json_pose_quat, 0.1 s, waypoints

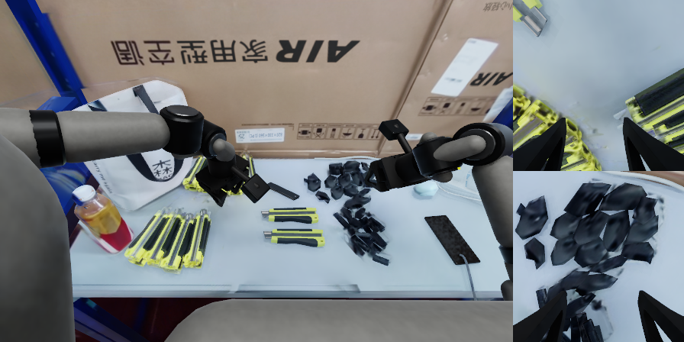R 477 -238 109, 49 16 -86, 28 -96 -2, 60. L 438 126 85, -1 -2 -100, -78 62 0, 46. Base. Camera 66 60 550, 70 -1 -72, 0 -100 1
{"right": {"position": [0.477, -0.238, 0.109], "rotation": [0.047, -0.954, -0.136, -0.264], "gripper": 0.060}, "left": {"position": [0.438, 0.126, 0.085], "rotation": [0.007, 0.435, -0.900, 0.006], "gripper": 0.046}, "base": [0.000, 0.000, 0.000]}

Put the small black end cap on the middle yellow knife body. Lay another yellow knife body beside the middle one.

{"right": {"position": [0.476, -0.217, 0.102], "rotation": [0.052, -0.957, -0.181, -0.221], "gripper": 0.059}, "left": {"position": [0.438, 0.135, 0.084], "rotation": [0.008, 0.371, -0.929, 0.005], "gripper": 0.047}}
